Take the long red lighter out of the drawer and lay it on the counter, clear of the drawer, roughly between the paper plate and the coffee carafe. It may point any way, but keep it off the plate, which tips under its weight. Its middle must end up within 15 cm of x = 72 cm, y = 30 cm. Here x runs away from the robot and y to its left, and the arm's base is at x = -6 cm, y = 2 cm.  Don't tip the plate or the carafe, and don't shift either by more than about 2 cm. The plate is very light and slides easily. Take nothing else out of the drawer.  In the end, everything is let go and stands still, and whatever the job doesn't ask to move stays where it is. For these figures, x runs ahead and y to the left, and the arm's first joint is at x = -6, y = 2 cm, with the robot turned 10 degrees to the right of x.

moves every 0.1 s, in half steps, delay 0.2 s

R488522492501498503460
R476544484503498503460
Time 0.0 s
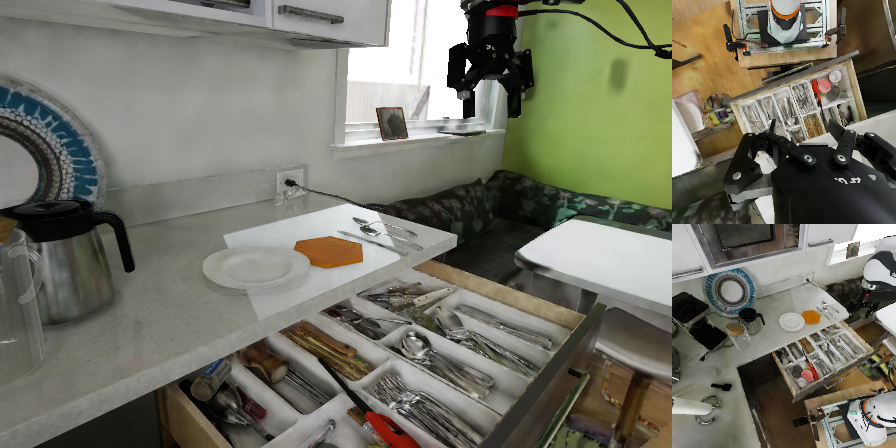C518 R562513415510597480409501458089e611446323

R462566475506496506460
R454578466510496509460
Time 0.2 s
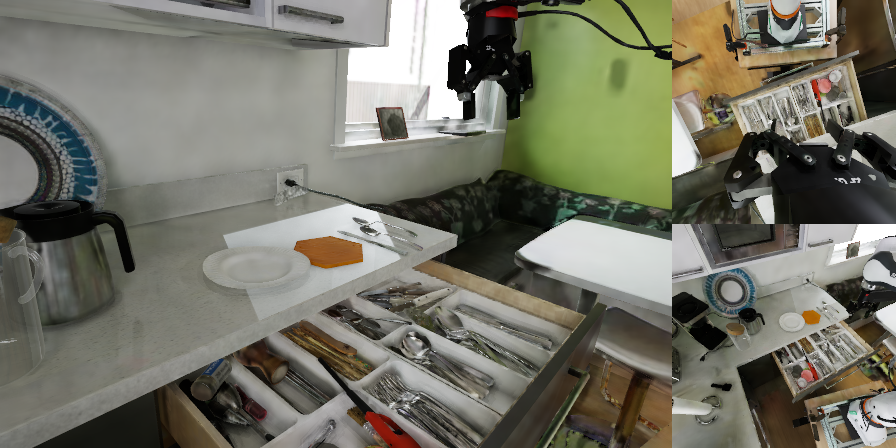C518 R561514415510597480409501458082e611446323

R455576462511496510460
R459576457513498513466
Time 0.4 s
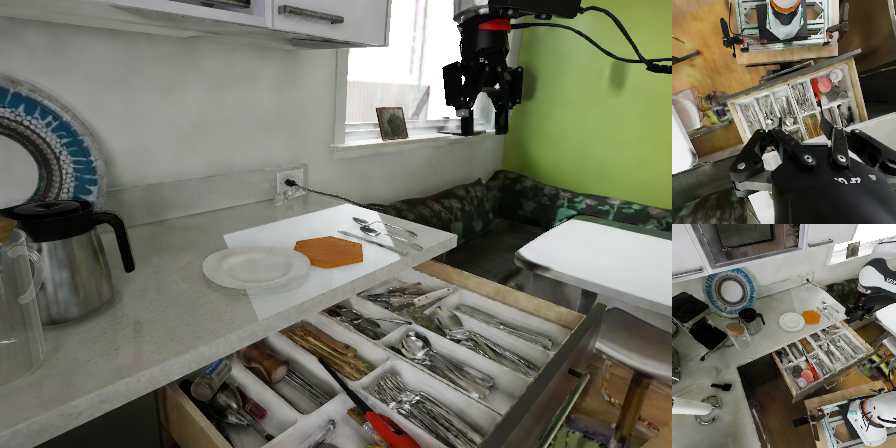C518 R559519414510598481410500456063e611446323

R460574455514498515476
R460576455516496516485
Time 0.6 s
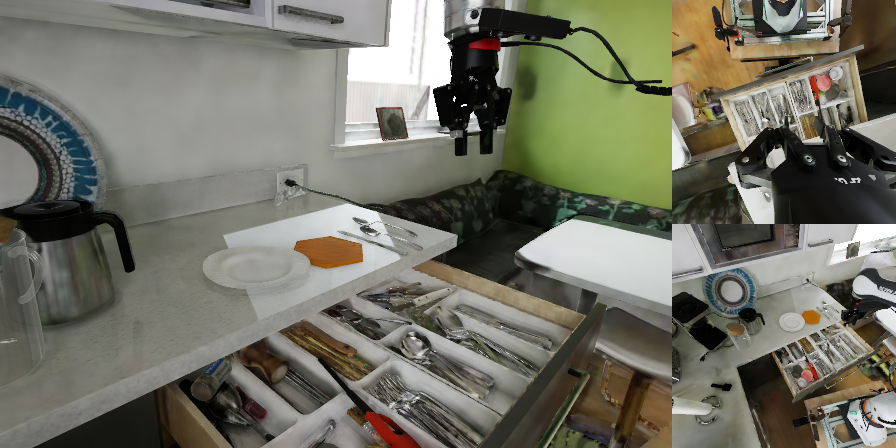C518 R554527412508598484411500454040e612446321

R460578455518496516494
R460578455517496518500
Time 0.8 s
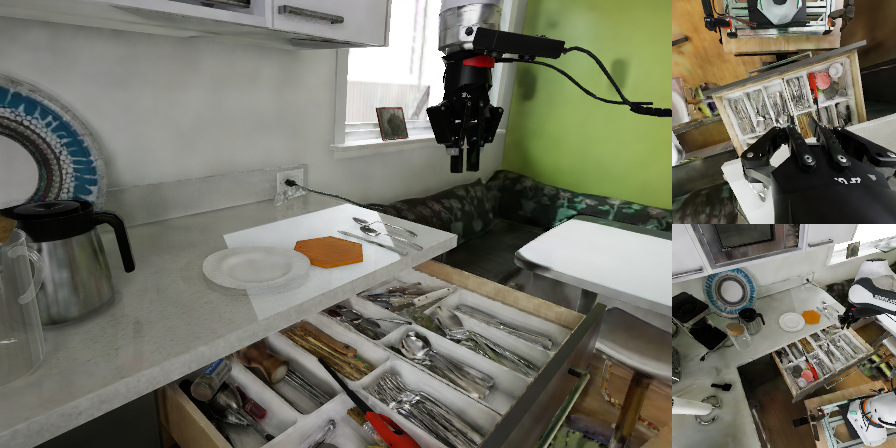C518 R550533409505599487412498452025e613447319

R462578456517496518500
R464578457517496518500
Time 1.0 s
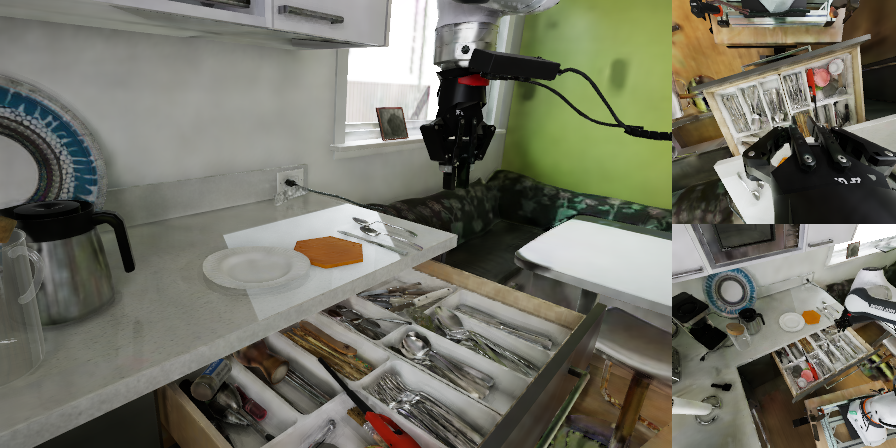C518 R547540407502600491413497450025e614447317

R465578459517494518500
R464578461519494519500
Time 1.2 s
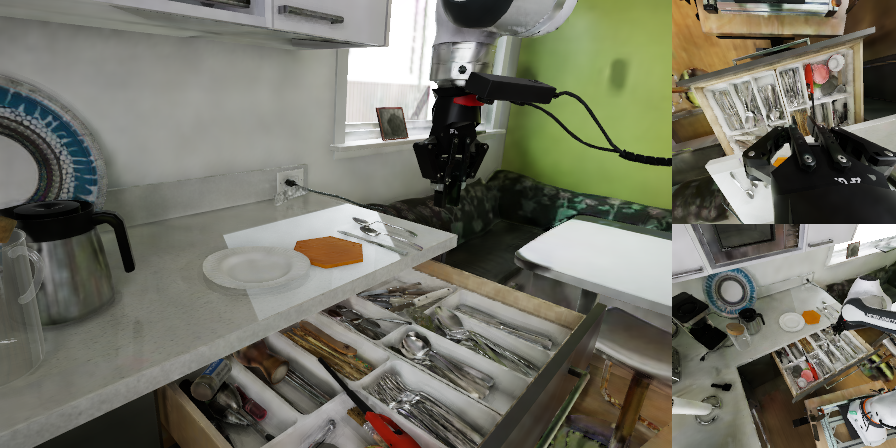C518 R544546405498600495414496448025e615447316

R464578461519494519500
R464578461517492518500
